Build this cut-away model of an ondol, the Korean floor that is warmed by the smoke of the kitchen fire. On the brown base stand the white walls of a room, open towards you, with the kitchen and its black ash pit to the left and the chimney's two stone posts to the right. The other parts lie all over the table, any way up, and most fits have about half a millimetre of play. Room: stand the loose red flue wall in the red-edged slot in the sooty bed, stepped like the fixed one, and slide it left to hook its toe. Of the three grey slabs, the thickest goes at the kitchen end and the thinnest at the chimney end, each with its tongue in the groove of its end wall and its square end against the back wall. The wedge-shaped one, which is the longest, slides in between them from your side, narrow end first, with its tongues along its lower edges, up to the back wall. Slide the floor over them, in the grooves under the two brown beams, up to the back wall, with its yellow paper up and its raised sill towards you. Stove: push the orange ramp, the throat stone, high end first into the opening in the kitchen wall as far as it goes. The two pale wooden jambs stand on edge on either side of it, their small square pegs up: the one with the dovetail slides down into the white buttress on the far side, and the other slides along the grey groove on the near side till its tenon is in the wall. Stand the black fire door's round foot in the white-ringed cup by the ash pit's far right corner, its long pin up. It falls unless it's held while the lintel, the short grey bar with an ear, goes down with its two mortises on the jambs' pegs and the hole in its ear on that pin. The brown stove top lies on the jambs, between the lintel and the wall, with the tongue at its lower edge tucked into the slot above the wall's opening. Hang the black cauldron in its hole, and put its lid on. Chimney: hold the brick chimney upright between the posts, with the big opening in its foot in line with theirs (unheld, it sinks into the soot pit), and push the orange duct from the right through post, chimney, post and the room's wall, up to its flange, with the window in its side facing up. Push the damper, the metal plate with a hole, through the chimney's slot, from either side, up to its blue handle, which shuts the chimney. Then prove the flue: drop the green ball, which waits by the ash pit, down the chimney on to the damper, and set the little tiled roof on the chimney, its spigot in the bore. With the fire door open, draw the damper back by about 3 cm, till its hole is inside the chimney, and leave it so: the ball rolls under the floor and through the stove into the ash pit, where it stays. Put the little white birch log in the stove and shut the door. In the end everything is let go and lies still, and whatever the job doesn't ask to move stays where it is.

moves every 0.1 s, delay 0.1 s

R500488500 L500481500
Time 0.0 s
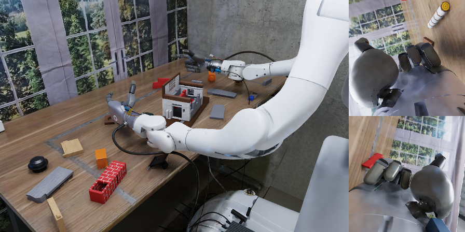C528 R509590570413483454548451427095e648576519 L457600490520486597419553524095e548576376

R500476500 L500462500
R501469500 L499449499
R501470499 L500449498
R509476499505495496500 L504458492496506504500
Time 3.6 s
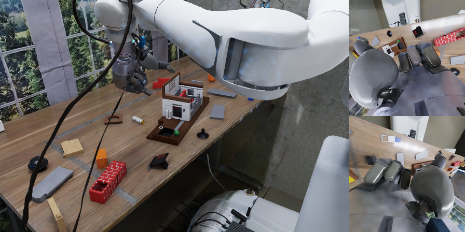C528 R581573555514570430531430436095e682522543 L493571434577563510436574518095e533524340

R503500498
R502500499
hold
hold
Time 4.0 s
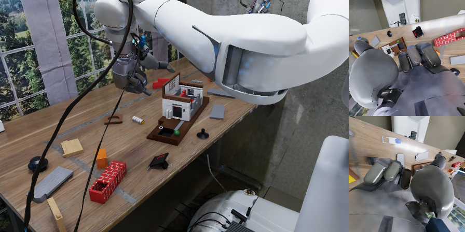C528 R582573554515571431531431435095e683522543 L493571434577563511436574519095e533525340

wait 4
R496498510507500503500 L491497500500502508500
R493496519515499506500 L482494501501503516500
R494496512510499505500 L487494501502502512500
R496495508508498504500 L491495500502501509500
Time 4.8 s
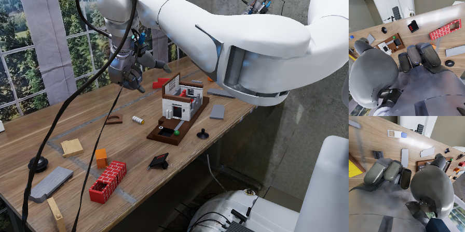C528 R580572560511580441534441427095e684524542 L489570434567574509427564521095e534526340

R497494513510499504500 L488495499501501511500
R496493512510499505500 L488493500501501511500
R497495508507499504500 L492494500501501508500
R498496506505499502500 L493495500501501506500
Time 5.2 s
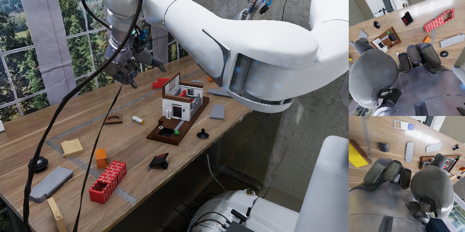C528 R579570564508587452538453420095e686527541 L484568434557582510419554523095e535528339

R499496506505499502500 L494495499501500505500
R499496506505500502500 L494495499501500505500
R499497505504500502500 L494496499501500505500
R498496505504500502500 L494496499501500506500
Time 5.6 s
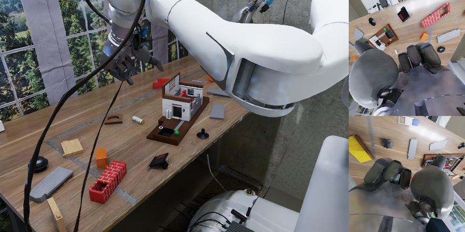C528 R579568567506590458539459417095e687528540 L482566434551586510415547524095e537529338

R498496505504500502500 L494496499501500506500
R499498503 L497497500500500503500
hold
hold
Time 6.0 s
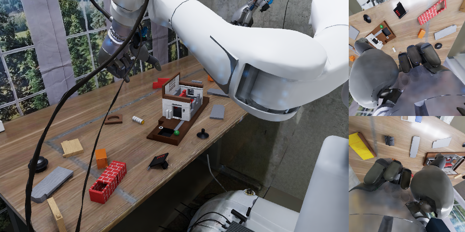C528 R579567568504592461539462416095e687528540 L480565433546588511413543523095e537530337

hold
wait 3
R488500510501502503500 L487501507503498502500
R477501519502504506500 L474502515506496503500
R474502524502505508500 L468504516507495503500
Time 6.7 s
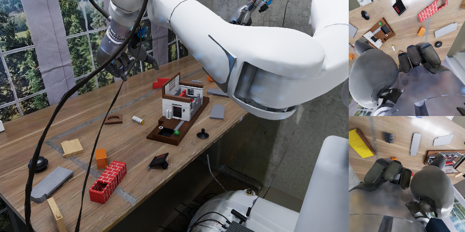C528 R574567572499593462539466414095e686528540 L475565437544588516411540523095e536530338

R483501517501503505500 L478503510504497502500
R482501515501502504500 L479502512503497503500e492514512
R476499517503503505500e484511507 L476501517504497504500e490519515
R477499518503503505500e483518506 L478500519506497503500
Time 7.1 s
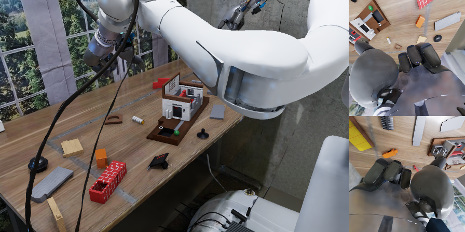C528 R566568580490594467537472411095e682528543 L466566442539589523408534521095e533532342

R478498511501502505500 L481500516505497503500
R486497509501501503500 L487500509503498502500
R489498508501501502500 L491501507
R489499507501501502500e490513501 L490500507501499501500
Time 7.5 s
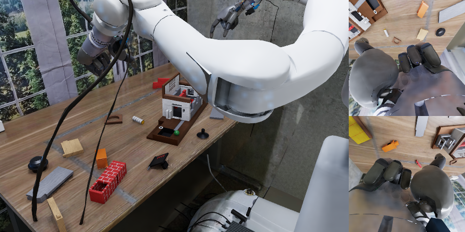C528 R560568584485594468537475410095e678533544 L460566447536589528407531520095e531536346

R490498506501501502500e490516501 L491500507502499502500e497511508
R491498503 L493500505e498511507
R493498504501501502500 L495500505501499500500
R494499505 L494499504
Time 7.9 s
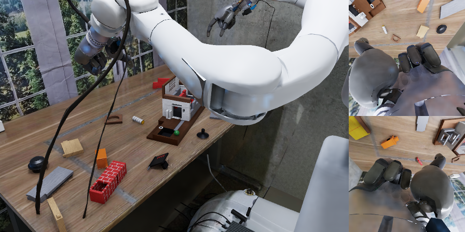C528 R556567586482594470537478410095e674536545 L458566449533589530406529519095e529538348

R494500504 L494500504501499501500
R493499505501501501500e493508500 L494501504
R495498504e495509499 L496501503
R498499499 L498500501
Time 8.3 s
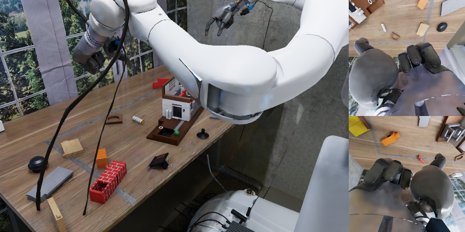C528 R554567587481594472536480409095e673537545 L456566451533589531406528519095e529538349

hold
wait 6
R512501507496505501500 L496501485502495497500
R525502514491510501500 L493501471503490493500
R528504515491510501500 L492502468503490492500
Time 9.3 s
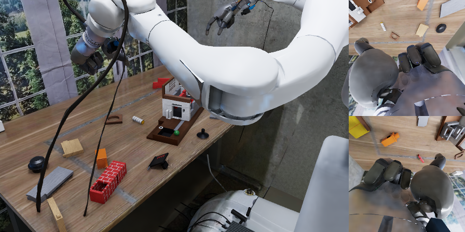C528 R559567590478592467530475408095e674539544 L454566446534587535406531513095e530539348

R529503515492510501500 L494501467503490492500
R532502514491510501500 L495500465504489492500
R533502515491510501500 L495500465504490492500
R533501514491511501500 L497499465504490492500
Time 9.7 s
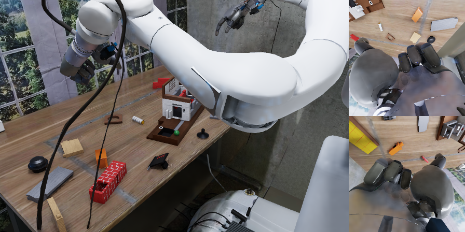C528 R570567595472587461519465408095e679541541 L452565433538581544409541502095e535540343

R535499513491511502500 L497497463504489492500
R535498512491510502500 L498497463504489492500
R535497512491510502500 L499495463504489493500
R535495511492511502500e518493492 L500493463504490493500
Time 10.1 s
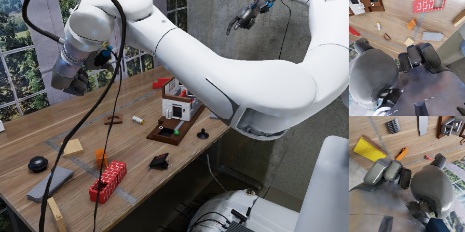C528 R584566600464581455507454412095e684542538 L451564418539575554414551492095e539541340

R536495511492511502500e519491492 L500492463504490493500
R526498509496507500500 L499495476503493496500
R522496506496506500500 L500495479503494497500e509494490
R522494503495506501500 L502494478503494496500e509491489
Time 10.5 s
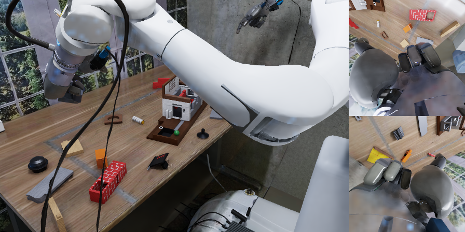C528 R594564603457577452498447415095e689540535 L451561408538568562419558486095e543541337

R522494505496506502500 L501494476502493496500
R519496505496505501500e513489495 L502494482502495497500
R515497504497504501500e512486497 L502495486502497497500
R514498505498504499500 L501497488501497498500
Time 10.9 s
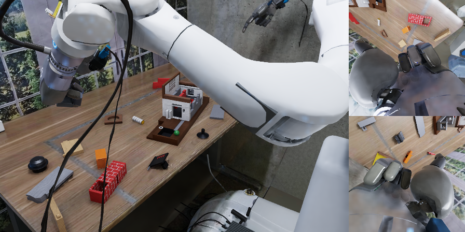C528 R601561604451573452494442419095e692538534 L451559400537565567423562482095e546539334

R511499502498503500500 L500497491501497498500e505491493
R506499500 L501498495e504490493
R506499500499501500500e506492498 L501500495
R506499500498502500500e507490498 L501500496
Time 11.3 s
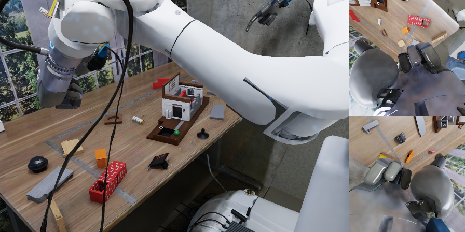C528 R604560604449571451492440420095e694536533 L451558397536564568425563480095e547537333

R508498503 L501498497500499500500
R508498502499502500500 L501498497
R505499501 L501499498
R502501500 Le501495497
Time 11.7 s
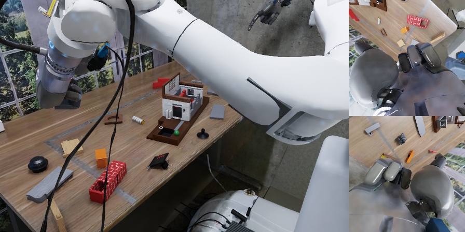C528 R607559605448571452490439421095e696534532 L451557396535564569425563480095e547537332

R501502500 Le501495497
hold
hold
hold
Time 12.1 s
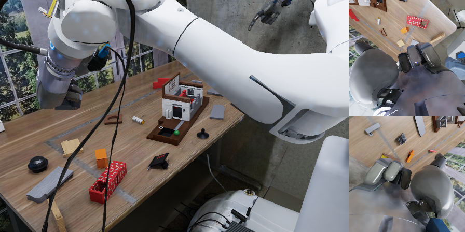C528 R607559605448571452490439421095e695535532 L452558396535564569425563480095e548536331

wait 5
R487506497503498498500
R473513494507495497500
R465515490509493496500
R476509492505495497500
